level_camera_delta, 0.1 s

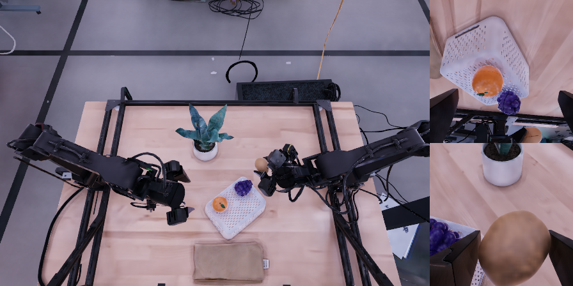R 149 772 277, -59 68 44, 59 -1 81, 51. L -84 738 174, 52 85 10, -18 0 98, 79. Camera 932, -1 91 42, 100 1 0

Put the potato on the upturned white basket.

R499499438499507500490 L500500500500500500501
